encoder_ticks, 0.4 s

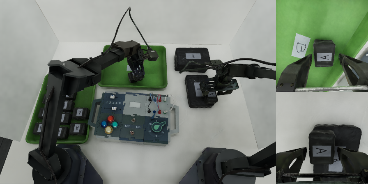R joints -6 13 36 -3 39 -5, 321 -328 67, 0 0 -100, -4 100 0, 66. L joints -30 44 -16 0 61 39, 447 33 47, 0 -1 -100, -94 -34 1, 66. Camera -3 0 746, 44 3 -90, 1 -100 -2
1982,2198,2461,2014,2494,1986,66,1703,2553,1861,2050,2744,2493,66

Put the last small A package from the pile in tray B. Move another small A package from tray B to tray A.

1982,2204,2469,2011,2486,1992,67,1706,2574,1855,2057,2735,2490,67
